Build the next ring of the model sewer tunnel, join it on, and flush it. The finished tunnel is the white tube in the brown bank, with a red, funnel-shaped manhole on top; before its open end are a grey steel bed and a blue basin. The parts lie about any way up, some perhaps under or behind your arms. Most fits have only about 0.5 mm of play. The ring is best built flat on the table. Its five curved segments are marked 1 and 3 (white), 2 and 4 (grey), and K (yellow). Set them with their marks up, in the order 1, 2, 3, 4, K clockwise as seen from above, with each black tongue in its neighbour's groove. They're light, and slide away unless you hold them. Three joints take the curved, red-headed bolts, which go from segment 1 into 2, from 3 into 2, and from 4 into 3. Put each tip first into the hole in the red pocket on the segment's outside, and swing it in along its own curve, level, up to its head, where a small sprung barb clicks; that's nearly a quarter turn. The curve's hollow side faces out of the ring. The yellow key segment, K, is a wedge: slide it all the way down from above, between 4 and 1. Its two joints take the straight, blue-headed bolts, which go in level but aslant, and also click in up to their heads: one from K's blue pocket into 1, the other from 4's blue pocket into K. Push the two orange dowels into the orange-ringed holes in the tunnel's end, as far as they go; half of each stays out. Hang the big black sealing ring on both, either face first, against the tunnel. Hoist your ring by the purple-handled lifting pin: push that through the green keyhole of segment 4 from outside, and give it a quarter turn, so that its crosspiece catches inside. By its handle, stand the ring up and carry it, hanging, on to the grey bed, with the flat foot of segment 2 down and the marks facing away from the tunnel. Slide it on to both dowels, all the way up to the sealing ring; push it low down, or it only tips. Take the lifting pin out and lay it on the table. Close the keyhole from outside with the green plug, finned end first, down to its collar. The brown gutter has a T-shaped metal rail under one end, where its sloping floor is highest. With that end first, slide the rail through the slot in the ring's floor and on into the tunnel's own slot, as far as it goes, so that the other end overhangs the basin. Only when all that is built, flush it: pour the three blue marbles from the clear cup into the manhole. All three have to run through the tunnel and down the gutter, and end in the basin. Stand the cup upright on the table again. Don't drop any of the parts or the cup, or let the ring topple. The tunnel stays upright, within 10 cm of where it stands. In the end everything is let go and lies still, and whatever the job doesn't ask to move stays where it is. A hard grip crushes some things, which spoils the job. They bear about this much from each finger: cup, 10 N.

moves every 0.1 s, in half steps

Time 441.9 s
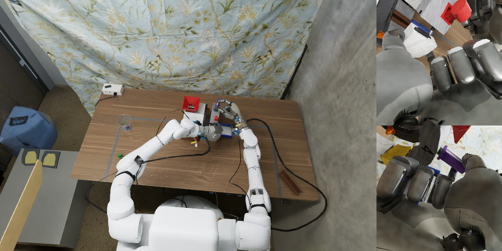C557 R544767456403500525475493403015e582770318 L538795433514550586597509479046e436747350

L502496504
L504494504496500500490
L506492502
L504492504
L502492504498500498490
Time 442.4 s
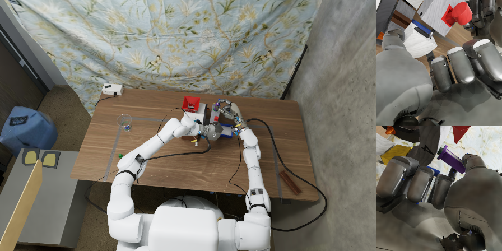C557 R544767456403500525475493403015e582770318 L538795434514552585597509479046e437746351

L502492504
L502492506496500498490
L504492506
L502492506
L502492504
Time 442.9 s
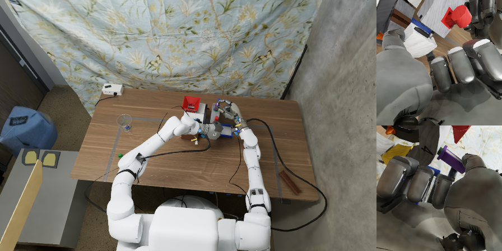C557 R544767456403500525475493403015e582770318 L539795434514553583597508479046e438745352

L500494502
L500494502
L500494504
L502496502
L500496502
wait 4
R500502500
R498502500
L500502500
R496502500 L498502500
R496504502 L498504500
